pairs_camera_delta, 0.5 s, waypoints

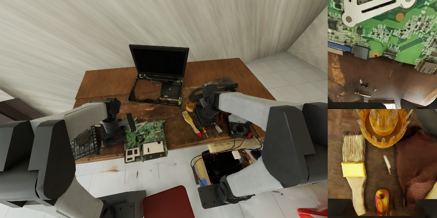R 212 98 623, -7 39 92, 94 -29 19, 31. L -294 158 589, -18 62 77, 41 76 -51, 67. Camera 587, -1 -57 -82

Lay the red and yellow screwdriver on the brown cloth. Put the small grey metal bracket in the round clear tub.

R: position x=+0 y=-2 z=-3 rotation rx=-0.1 ry=+0.1 rz=+0.3 grip=-31 | L: position x=+0 y=+0 z=+1 rotation rx=-0.6 ry=-0.1 rz=-0.3 grip=-62
